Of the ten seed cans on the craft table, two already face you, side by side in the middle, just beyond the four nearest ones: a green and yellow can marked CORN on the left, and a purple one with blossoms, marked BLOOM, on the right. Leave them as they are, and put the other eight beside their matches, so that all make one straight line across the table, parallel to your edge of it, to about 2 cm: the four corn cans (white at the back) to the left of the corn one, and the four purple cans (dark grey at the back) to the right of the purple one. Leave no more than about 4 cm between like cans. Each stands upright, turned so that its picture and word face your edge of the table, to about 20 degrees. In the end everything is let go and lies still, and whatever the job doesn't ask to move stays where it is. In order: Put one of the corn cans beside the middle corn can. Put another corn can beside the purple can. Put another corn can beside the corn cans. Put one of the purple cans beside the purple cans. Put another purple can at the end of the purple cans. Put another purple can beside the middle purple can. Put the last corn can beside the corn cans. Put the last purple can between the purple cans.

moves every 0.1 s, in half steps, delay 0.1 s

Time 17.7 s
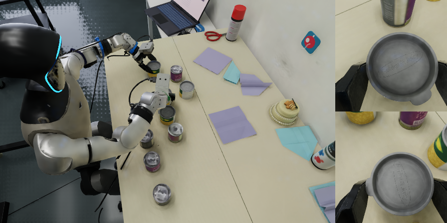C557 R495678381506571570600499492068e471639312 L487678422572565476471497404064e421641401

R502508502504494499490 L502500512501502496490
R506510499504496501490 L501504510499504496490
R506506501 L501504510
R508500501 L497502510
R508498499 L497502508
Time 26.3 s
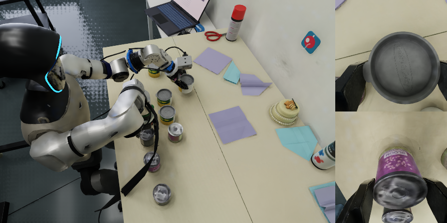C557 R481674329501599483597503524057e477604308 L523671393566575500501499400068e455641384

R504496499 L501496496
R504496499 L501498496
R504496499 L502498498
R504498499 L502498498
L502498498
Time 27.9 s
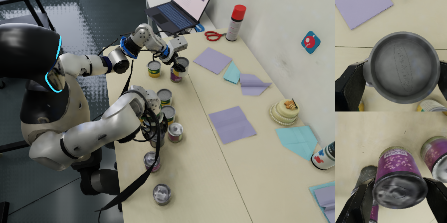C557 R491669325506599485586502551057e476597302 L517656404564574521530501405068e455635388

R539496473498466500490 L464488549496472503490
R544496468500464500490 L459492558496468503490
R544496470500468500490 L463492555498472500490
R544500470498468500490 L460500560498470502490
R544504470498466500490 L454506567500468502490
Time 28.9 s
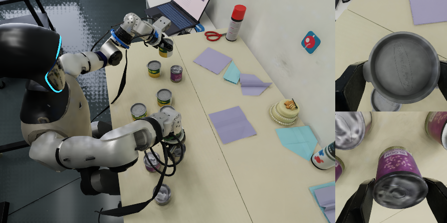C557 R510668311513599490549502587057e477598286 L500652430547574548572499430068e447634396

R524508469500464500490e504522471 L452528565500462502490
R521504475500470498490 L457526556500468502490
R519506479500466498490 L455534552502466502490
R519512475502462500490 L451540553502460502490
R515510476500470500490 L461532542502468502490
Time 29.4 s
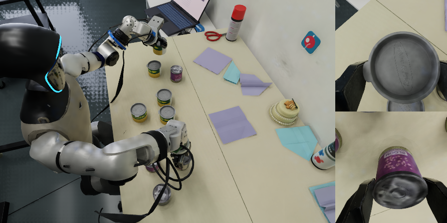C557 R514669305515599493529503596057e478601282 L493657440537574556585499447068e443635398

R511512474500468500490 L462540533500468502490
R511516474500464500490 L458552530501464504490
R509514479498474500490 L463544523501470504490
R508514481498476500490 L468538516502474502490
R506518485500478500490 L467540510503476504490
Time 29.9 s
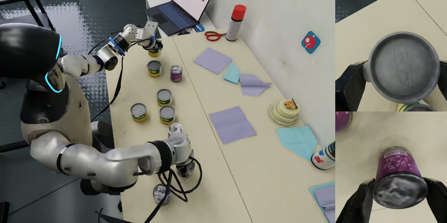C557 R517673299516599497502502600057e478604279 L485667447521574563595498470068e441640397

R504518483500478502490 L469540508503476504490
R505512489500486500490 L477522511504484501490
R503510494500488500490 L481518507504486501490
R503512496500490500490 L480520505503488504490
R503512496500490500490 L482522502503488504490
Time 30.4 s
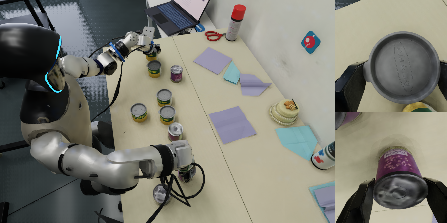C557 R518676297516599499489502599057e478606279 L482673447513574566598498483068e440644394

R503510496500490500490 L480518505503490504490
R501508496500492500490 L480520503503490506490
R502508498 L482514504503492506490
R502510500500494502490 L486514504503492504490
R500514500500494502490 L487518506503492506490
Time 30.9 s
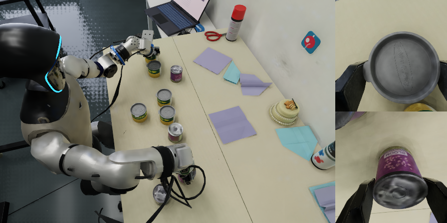C557 R518677296516599500483502598057e479608279 L480676447509574566599497489068e440646393

R502510500 L487516506503494506490
R502506500 L489510506503496506490
R500504500 L492504503
R498504500 L492504503
R498504500 L492502503
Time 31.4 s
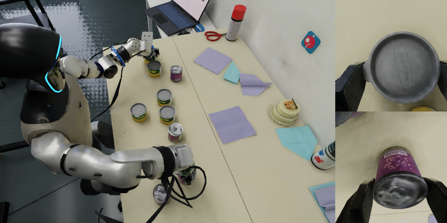C557 R519679296516599501480502598057e479609280 L479679447506575566600498493068e441647393

R498504500 L492502503
R498504500 L494500503
L496500503
L496500503
L496500503
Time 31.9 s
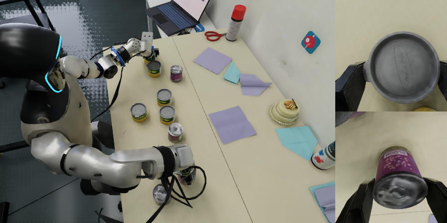C557 R519679296516599501480502598057e479609280 L479679447505574567600500493068e440647392

hold
hold
hold
R500502500500500500516 L500498500500500500514
R500500500500500500516 L500496500500500500512
R498488498500506500513 L501484496500506500510
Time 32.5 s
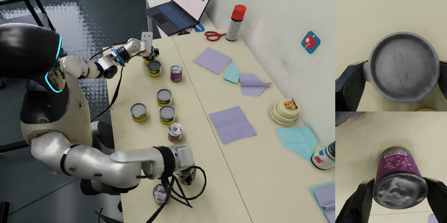C557 R519679296516599501480502598058e479609280 L478679447505574567600500493069e440647393

R500472500500512498500 L501476490500512500500
R494466503501518504500 L500460486500516498500
R493470505501522508500 L502448486498518498500
R484474504502528516500 L506444483497520496500
R481476507502532518500 L510448481498522498500
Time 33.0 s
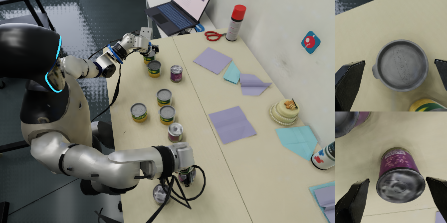C557 R517676295513599498490503599072e479607279 L478672446510573568599501485079e438647394

R477480511505534522508 L519458475499526496500
R474484514505536524508 L523470473499528496500
R474488516507538525500 L532486467499530496500
R472494516507540525500 L534496465498530498500
R476498517509542525500 L537506459498532498500
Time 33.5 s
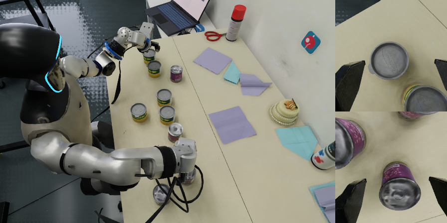C557 R511673296494600498518503598079e479608280 L482663441523572566594501465079e438646395

R476498517511542525500e500518486 L540512452498534498500e508512487
R476496517513540524500e498518482 L541512448500534498500e508514485
R477490523517538524500 L540510450500532500500
R473486526520536526500 L538504453502532498500
R471488522522536525500 L540508448500532498500
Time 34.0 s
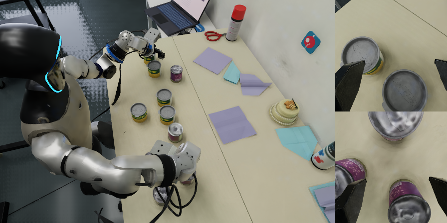C557 R505674298477597507544503590079e479611278 L489665432537571559584501446079e439647393

R470486518524534525500 L538506449500532498500
R470486516524534525500 L536508449500532498500
R469486512526532525500 L532508451500532498500
R471486508527532525500 L530508454498532498500
R481486509520520515500 L518508469498520500500
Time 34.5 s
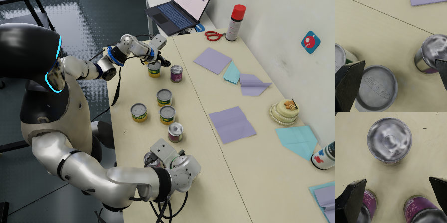C557 R497673299463587531568502573079e477612272 L498666421553570548567500426079e439648392

R485486510522520515500 L515506474498518500500e489492512
R483488508524520515500 L517506476498518498500e488490514
R487488506522520513500 L517508474496518499500
R489486508521516509500 L517508474496518497500
R491486507521516509500 L511508480498516498500
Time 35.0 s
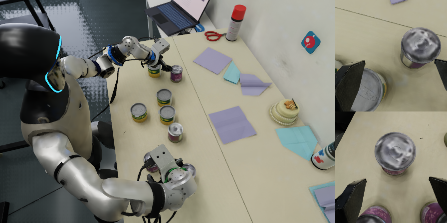C557 R493673299460578549579503561079e474614266 L501667416559570540555501417079e438647394

R491488505523518509500 L510506485498514498500
R495488507519514508500 L509504491498508498500
R495486507521514507500 L507506491498510498500
R495484505523518507500 L509506489498512498500
R496484503523520507500 L509506491498512498500
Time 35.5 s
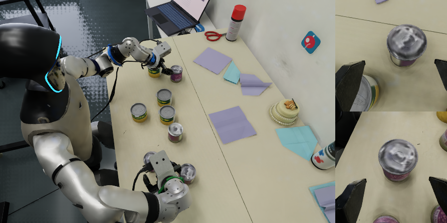C557 R490672299461568562586502551079e472616263 L503668413563570533546501411079e437646395

R499486506517512504500 L505502493497508496500
R503488510510504501500
R503490508508502499500
R503492506 L502498502
R505492505 L503498504
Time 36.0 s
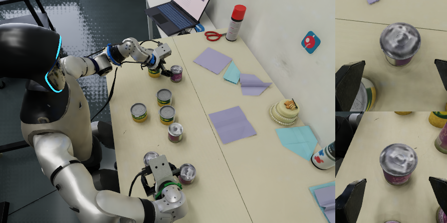C557 R489672299463562570589502545079e470617261 L504669411566569530541501409079e436646395

R504490503
R503494504
R502496502
R500496502
hold
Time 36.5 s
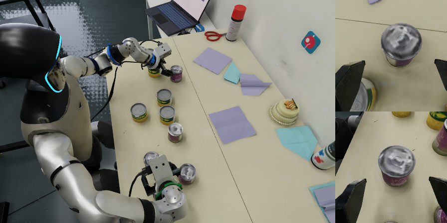C557 R490671299464561571589500545079e470617261 L504669412566569530542500409079e436646395

hold
hold
hold
R496512515496500499500 L514514502494500515500
R490526528494500497500 L529526506488500528500
R480540535492498499500 L532548512487500536500
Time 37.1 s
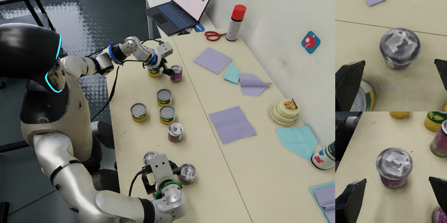C557 R490671301466561571590499544079e470617261 L507668412564571528542498409079e439644395

R475544538492496501500 L523564519489498536500
R480536531 L515556520495498525500
R481530521 L509544521500498514500
R487520512 L504532512501500508500
R489516506 L505518505
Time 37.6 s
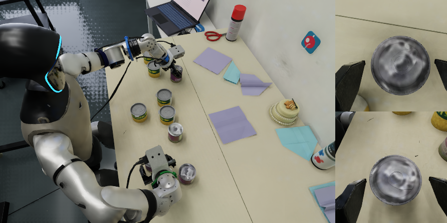C557 R487677308466563569589499545079e472618263 L513677415552583523543498410079e451634393

R492512501498498500460 L502508502502502502460
R492510499498498500460 L502504500502502502460
R492508497498498502460 L502500498502502500460
R492508497498498502460 L500502500502502502460
R492508497498498502460 L502500498502502502460
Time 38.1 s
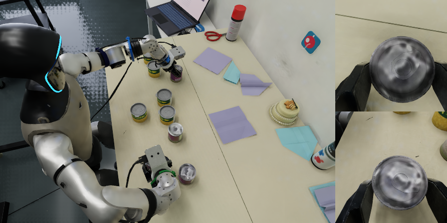C557 R487678309466564569590499545057e472618263 L513678415551583522543498410057e452633392

R492506497498498502460 L500502498502502502460
R494496497498504502490 L500490498502506502490
R496484497498512502490 L501478496500514500490
R503466494498524502490 L506468483500518500490
R513452494500532500490 L516458468502520500490
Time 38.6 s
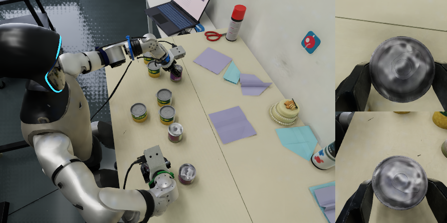C557 R486678308467564570591501542057e471617262 L513677415551583521540499408057e452632393

R510468497500522500490 L514470470500514500490
R503486504502510502490 L506484485500508500490
R501496506 L501496494
R503494506 L504496497
R503494506
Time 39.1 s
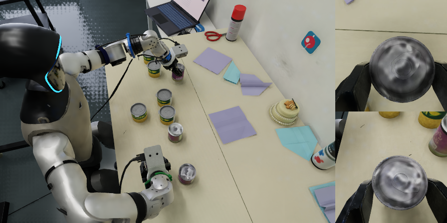C557 R487673307477565573595501530057e467612259 L515672411553583517532500405057e453630393

R503494506
R503494504 L502496500
R503496504 L502496500
R502496502
R502496502
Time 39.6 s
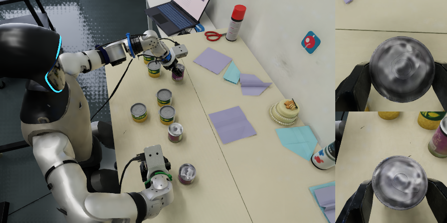C557 R487672307477564573596501529057e467612258 L515672411553583517531500405057e453630392

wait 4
R511480490500516500490 L510490472500508500490
R520462483500532500490 L521480447500516500490
R516470484498528502490 L519484449498514500490
R510478483497526506490 L519490443498516502490
R515476478499528504490 L520492435498518502490
R519472475499530504490 L523492430500520502490
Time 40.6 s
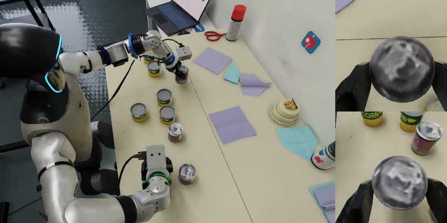C557 R492664305493564577599498511057e461608255 L519668402555583512522499403057e456629390

R517480476499528504490 L521494429500520502490
R519480473499530504490 L520496425500520502490
R522480471499532504490 L522496420500520502490
R524484471499530504490 L521496418500522502490
R526490468499528504490 L519498419502522502490
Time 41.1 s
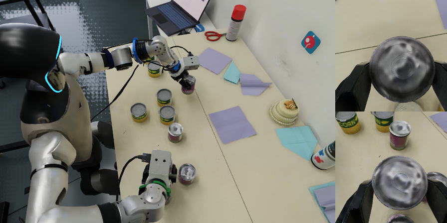C557 R497658299511564576599499486057e454606251 L525666385557582502507498400057e461628384

R528490466498530502490 L516500421502520502490
R521494475498522502490 L511502446502514502490
R523498473498522502490 L509502448502514502490
R526500468498524502490 L510502438502518500490
R533500461498530500490 L513500418502524500490
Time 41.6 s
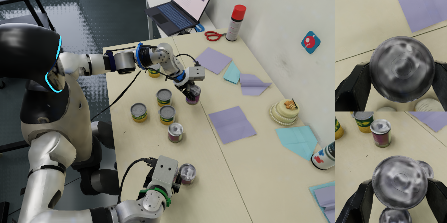C557 R501656293524564573595501468057e451606250 L529665370557582495493498400057e465626378

R524500471498522500490 L509500444502516500490
R524504469498522500490 L505502447502516500490
R529506462498526500490 L504502437502520498490
R533510457500530500490 L505500419501526496490
R532518451498534502490 L503500419501528496490
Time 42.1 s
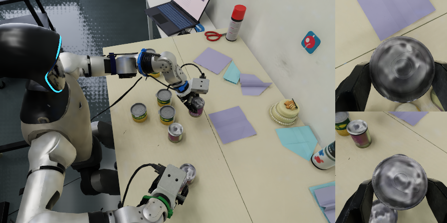C557 R507656288536564568588500453057e450606249 L530664356556582486480497402057e467625372

R534522449498536502490 L499502417501528496490
R532520453498532500490 L496504426501526496490
R532524453498534500490 L492506424501530496490
R536528451498536500490 L490506423501534496490
R529524458500532500490 L489504435502530498490
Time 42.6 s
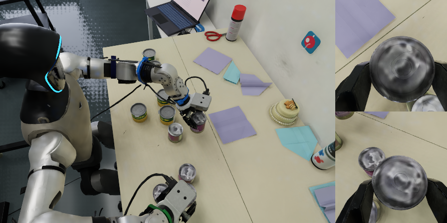C557 R515660277553564555572500430057e451607250 L530664337554579472457497410057e468625365

R532528455500536500490 L481510436504532499490
R536534449498540500490 L475516433504538499490
R527528460498530500490 L479514450504530499490
R527526458498532498490e510518501 L476518459504532501490
R528534456498540500490e514524502 L466524456506538503490
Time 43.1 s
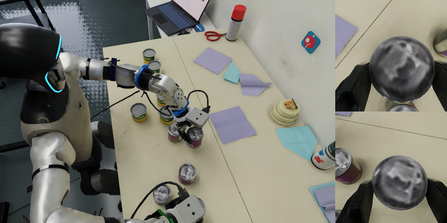C557 R521666270564565541554501416057e455608251 L526666324546579460437497422057e469624360

R535532459500544498490 L456532457506544503490
R536516469501540494490 L456534470508540503490
R526516468499532496490 L463532479506532503490
R517516474498526498490 L472532490506524501490
R511514478498520498490 L479530495504520501490
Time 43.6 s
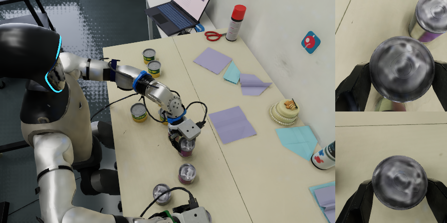C557 R526674263573565522527501404057e459612252 L517671316531582451418498443057e468626360

R508512481498516498490 L481528496502516502490
R510506487497512496490 L485524496502514502490
R511504488497510496490 L488522498502510502490
R509504489498510498490 L488522498502510502490
R507502489498508498490 L490518499502506502490
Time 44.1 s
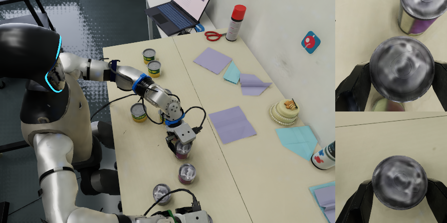C557 R528677261575565514518501402057e460615252 L515675316526582449412498452057e468628361

R505504491498506498490 L494516499500506500490
R501512492498508500490 L498518500500508500490
R501510492498506500490 L498516500
R503502494 L500512502
R499502492 L498510498
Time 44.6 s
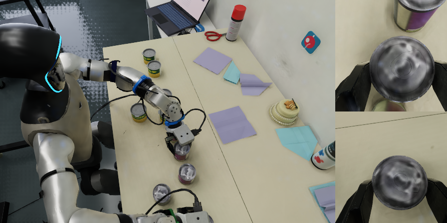C557 R529678261576564510513501401057e460617252 L514677316523582448410498457057e468629361

R499502490 L498508498
R499502490 L496508499
R499502492 L496508499
R497502494 L496506499
R497502496
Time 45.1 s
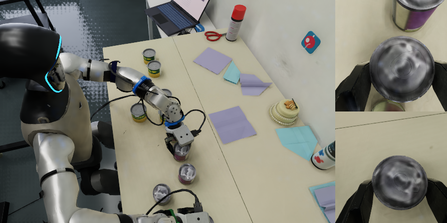C557 R529678261576564510512501401057e460617252 L513678315523582448410498457057e467630361

R497502496
hold
hold
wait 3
R500500500500500500516 L498500500500498502516
R500498500500500500516 L500498500500498502516
